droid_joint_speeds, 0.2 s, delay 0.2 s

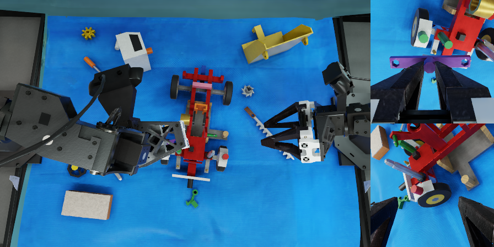R joints 15 -30 70 51 -18 3, -32 -158 142, 1 89 -46, 69 -34 -64, 61. L joints -15 4 8 13 71 -122, -63 73 168, 18 -19 -97, 21 -95 23, 11. Camera -136 20 657, 23 -1 -97, 1 -100 1

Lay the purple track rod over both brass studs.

[0.03, 0.00, -0.01, 0.13, -0.02, -0.09, 0.02, -0.06, 0.34, -0.52, 0.06, 0.08, 0.45, 1.00]
